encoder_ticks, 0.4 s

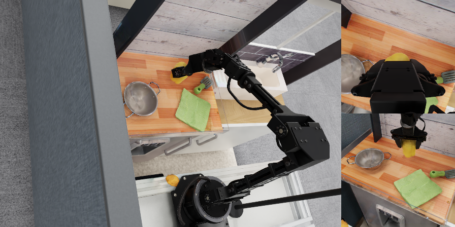R joints -1 5 23 11 40 -27, 350 11 80, 32 12 -94, 32 -95 -1, 47. Camera -2 500 700, 29 -54 -79, -19 -84 51
2033,2110,2308,2171,2507,1741,47

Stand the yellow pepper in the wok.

2185,2032,2395,2079,2469,1937,37
